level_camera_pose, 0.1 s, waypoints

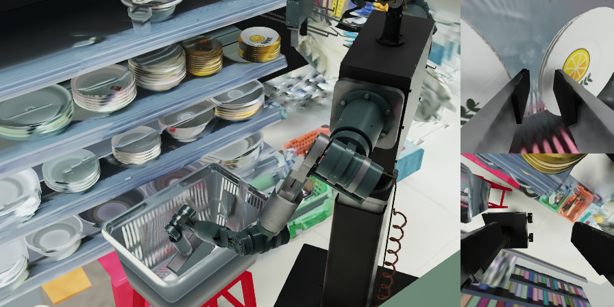R 227 972 1914, 2 100 -1, 40 0 92, 80. L -87 1529 1393, 27 91 30, 61 -41 68, 26. Camera 1086, 0 61 80, 100 0 0
R557743728502600499540500592080 L478882598527591530561459568026

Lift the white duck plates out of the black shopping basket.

L478883599527591530561459568000
